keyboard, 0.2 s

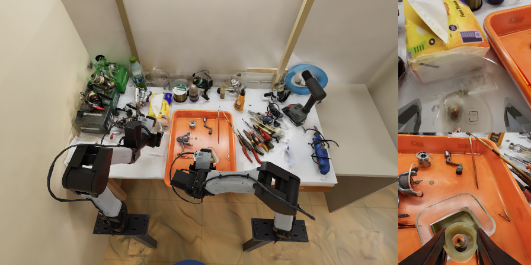R 28 862 396, 17 51 85, 99 -9 -14, 30. L -212 899 567, 28 56 78, 94 0 -34, 81. Camera 960, 0 85 53, 100 0 0

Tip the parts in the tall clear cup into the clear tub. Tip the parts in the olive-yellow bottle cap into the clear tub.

R> d10 f2 w17 k3 q9 l16 x5 L> x4
